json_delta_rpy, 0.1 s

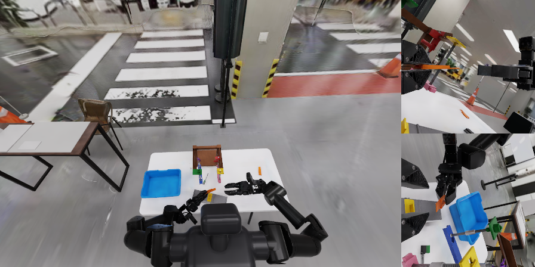R 364 -110 231, 9 93 -36, 95 -18 -23, 36. L 370 36 169, 62 -78 14, -31 -40 -86, 6. Camera -84 47 1376, 65 1 -76, -2 -100 -3

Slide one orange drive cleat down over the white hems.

{"right": {"position": {"x": 2.6, "y": 4.7, "z": -0.1}, "rotation": {"roll": 0.1, "pitch": 0.3, "yaw": 0.3}, "grip": 0.35}, "left": {"position": {"x": -0.7, "y": -0.1, "z": -1.3}, "rotation": {"roll": -0.2, "pitch": -0.5, "yaw": 0.2}, "grip": 0.00}}
